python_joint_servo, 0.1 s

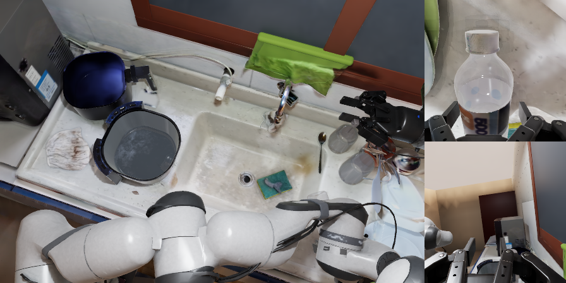R joints -43 16 22 -109 76 66 -117, 526 -226 484, -10 99 13, 98 12 -13, 40. L joints -61 59 -12 -66 31 119 64, 331 -371 29, 24 14 -96, -52 86 -1, 86. Camera 87 -59 1193, 35 12 -93, 32 -95 0
right.servo_j([-0.747, 0.277, 0.382, -1.904, 1.325, 1.148, -2.044])
right.gripper.move(0.040)
left.servo_j([-1.062, 1.028, -0.205, -1.160, 0.537, 2.078, 1.117])
left.gripper.move(0.086)

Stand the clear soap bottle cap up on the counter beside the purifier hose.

left.servo_j([-1.064, 1.032, -0.200, -1.162, 0.553, 2.099, 1.109])
left.gripper.move(0.046)
